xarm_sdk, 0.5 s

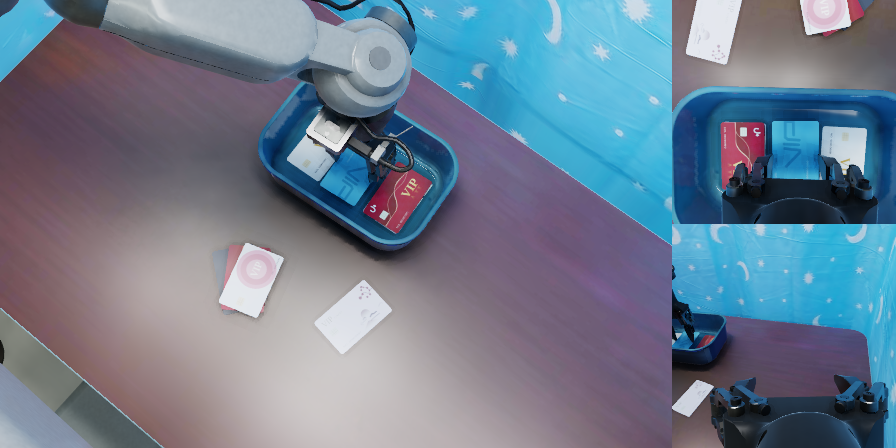R 295 -335 228, 78 22 -59, 27 -96 0, 89. L 508 44 37, -1 0 -100, -11 99 1, 53. Camera 166 -211 1092, 24 20 -95, 64 -77 0
right.set_servo_cartesian([295.1, -335.1, 227.8, -179.8, -54.0, 15.7])
right.set_gripper_position(850)
left.set_servo_cartesian([508.0, 43.5, 37.4, 179.7, -0.4, -173.5])
left.set_gripper_position(507)

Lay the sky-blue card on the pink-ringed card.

left.set_servo_cartesian([510.1, 41.3, 103.0, 179.9, -0.2, -163.5])
left.set_gripper_position(476)
